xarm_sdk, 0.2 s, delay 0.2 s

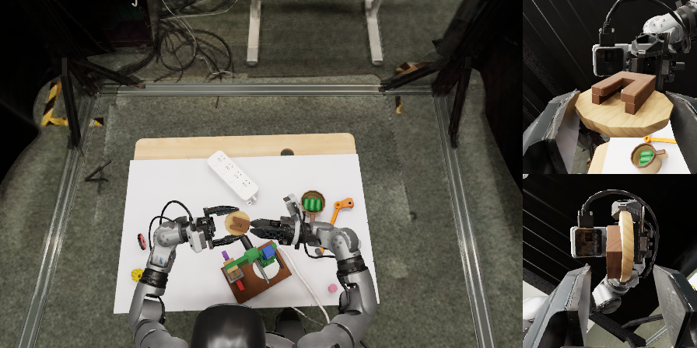R 284 -24 344, 9 98 17, 54 10 -84, 45. L 294 14 349, 11 -98 17, -82 -18 -55, 60. Camera 65 -42 1196, 38 0 -92, -3 -100 -1
right.set_servo_cartesian([283.5, -24.4, 343.7, -78.3, -31.3, -11.4])
right.set_gripper_position(475)
left.set_servo_cartesian([293.6, 13.8, 349.5, -73.3, -55.0, 172.3])
left.set_gripper_position(634)

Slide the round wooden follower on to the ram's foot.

right.set_servo_cartesian([284.0, -10.9, 348.3, -77.9, -31.5, -11.4])
right.set_gripper_position(483)
left.set_servo_cartesian([293.6, 13.8, 349.4, -73.5, -55.0, 172.5])
left.set_gripper_position(194)
